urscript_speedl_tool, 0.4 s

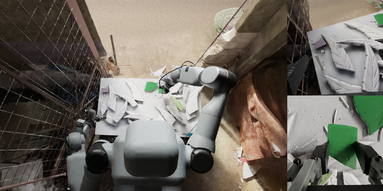R 127 1311 464, -21 98 0, 2 1 100, 40. L -301 1172 301, 26 58 77, 95 -2 -31, 100. Camera 1389, -1 95 31, 100 1 0

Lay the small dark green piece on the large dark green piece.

speedl(in_tool([0.093, 0.068, 0.022, -0.04, 0.00, 0.10]), a=5) # right
rq_move(172) # right
speedl(in_tool([0.000, 0.000, 0.000, 0.00, 0.00, 0.00]), a=5) # left
rq_move(0) # left
